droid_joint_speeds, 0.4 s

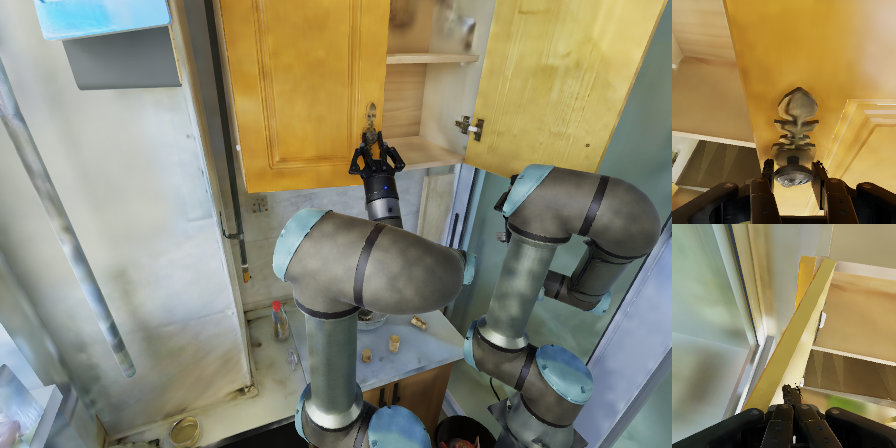R joints 31 -87 143 -299 -66 39, 342 -315 729, 56 -15 81, 26 97 0, 1. L joints 41 -91 121 -262 -65 30, 452 73 851, 69 -13 71, 18 98 0, 35. Camera -269 436 1055, 82 -31 -49, -35 -94 0

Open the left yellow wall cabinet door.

[0.00, 0.00, 0.00, 0.00, 0.00, 0.00, 1.00, 0.00, -0.15, 0.15, 0.06, -0.10, -0.14, 1.00]
